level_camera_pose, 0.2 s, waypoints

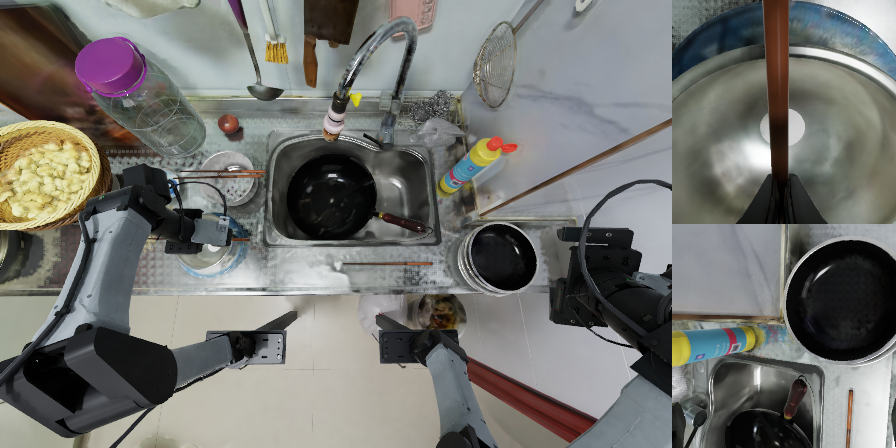R 373 392 40, 33 83 45, 6 46 -89, 98. L -328 611 121, 0 100 0, 0 0 -100, 6. Camera 704, 1 97 25, 100 -1 0
R593598260533583545506546411098 L418653280500600500500500400006

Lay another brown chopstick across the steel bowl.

R593598260532583545506546411098 L417653282500600500500500400000
